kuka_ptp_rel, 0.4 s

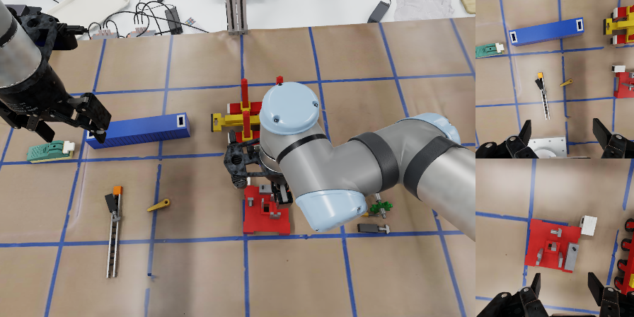R joints 111 -84 115 -122 -90 -76, 403 -77 147, 0 0 -100, 99 13 0, 69. L joints -88 -83 -96 -95 92 6, 428 268 352, -7 3 -100, -6 -100 -2, 87. Camera 178 -25 797, 41 4 -91, -2 -100 -6

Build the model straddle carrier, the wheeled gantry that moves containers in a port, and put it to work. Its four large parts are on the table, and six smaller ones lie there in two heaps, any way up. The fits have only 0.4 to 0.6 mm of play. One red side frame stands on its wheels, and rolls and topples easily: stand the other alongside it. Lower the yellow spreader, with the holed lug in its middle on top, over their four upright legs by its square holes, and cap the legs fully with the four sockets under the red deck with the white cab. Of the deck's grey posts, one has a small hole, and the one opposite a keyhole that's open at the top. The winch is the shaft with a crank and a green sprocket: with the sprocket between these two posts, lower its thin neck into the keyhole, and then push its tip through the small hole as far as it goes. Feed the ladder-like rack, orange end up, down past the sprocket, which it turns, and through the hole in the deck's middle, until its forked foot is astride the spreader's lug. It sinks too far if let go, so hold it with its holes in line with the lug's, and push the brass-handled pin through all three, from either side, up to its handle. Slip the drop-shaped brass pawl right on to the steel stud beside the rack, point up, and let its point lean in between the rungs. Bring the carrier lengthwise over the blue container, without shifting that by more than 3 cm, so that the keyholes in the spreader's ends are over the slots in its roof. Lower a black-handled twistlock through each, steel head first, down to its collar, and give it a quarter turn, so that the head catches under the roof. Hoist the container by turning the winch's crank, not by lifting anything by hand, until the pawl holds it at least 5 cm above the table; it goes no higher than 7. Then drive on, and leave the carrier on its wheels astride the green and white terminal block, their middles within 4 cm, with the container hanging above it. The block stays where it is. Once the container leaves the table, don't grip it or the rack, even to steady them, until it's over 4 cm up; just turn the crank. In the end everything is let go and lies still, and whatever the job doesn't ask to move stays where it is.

R: PTP_REL {A1 0.05, A2 0.69, A3 0.63, A4 -1.09, A5 -0.01, A6 1.10}
R: GRIP(68.5)
